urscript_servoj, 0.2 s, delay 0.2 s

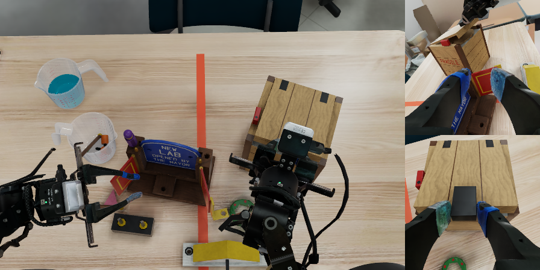R joints -17 -1 -18 116 -13 -37 -41, 293 -146 196, 80 -30 -51, -35 -94 0, 26. L joints -20 -59 63 73 -1 -23 -67, 222 106 201, 19 -98 -5, -93 -17 -32, 22. Camera 1 2 865, 43 0 -90, 0 -100 0
servoj([-0.3009, -0.0259, -0.3211, 2.0198, -0.2268, -0.6430, -0.7162]) # right
rq_move(183) # right
servoj([-0.3507, -1.0309, 1.1017, 1.2768, -0.0188, -0.3961, -1.1769]) # left
rq_move(194) # left

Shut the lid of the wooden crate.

servoj([-0.3078, -0.0345, -0.3095, 1.9493, -0.1733, -0.6426, -0.6759]) # right
rq_move(194) # right
rq_move(192) # left
